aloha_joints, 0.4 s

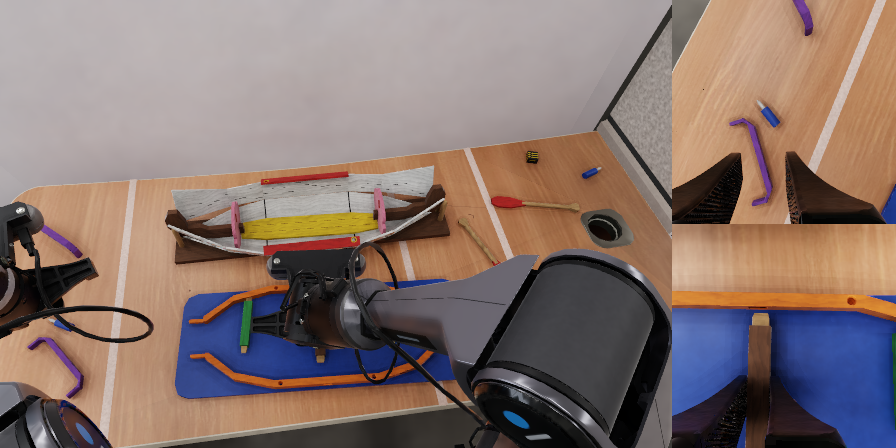R joints 46 91 -35 -33 30 80, 224 -3 20, 34 -3 -94, -9 -100 0, 14. L joints 38 80 -51 1 46 11, 243 336 122, 28 21 -94, 43 -90 -7, 28. Camera -31 6 646, 56 -7 -83, -12 -99 0
[0.657, 1.393, -0.885, 0.021, 0.807, 0.191, 0.28, 0.799, 1.596, -0.609, -0.578, 0.517, 1.394, 0.14]

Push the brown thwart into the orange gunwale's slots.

[0.657, 1.393, -0.885, 0.021, 0.807, 0.191, 0.28, 0.772, 1.609, -0.618, -0.575, 0.491, 1.375, 0.00]
